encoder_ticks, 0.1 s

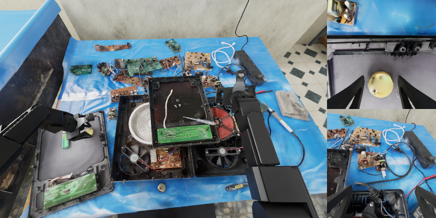R joints -6 9 1 -86 0 -1 34, 609 -271 165, 85 -10 -52, -3 -99 14, 99. L joints 20 -41 -31 55 -8 -62 -7, 469 372 24, 10 -33 -94, -95 -30 0, 53. Torso joints 33. Base. Camera 218 26 673, 50 -1 -87, 0 -100 0
1984,2146,2056,1066,2044,2032,2435,99,2281,1579,1693,2673,1954,1345,1970,53,33,0,0,2048

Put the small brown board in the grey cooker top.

1984,2146,2056,1066,2044,2032,2435,99,2282,1579,1692,2672,1952,1345,1971,54,33,0,0,2048
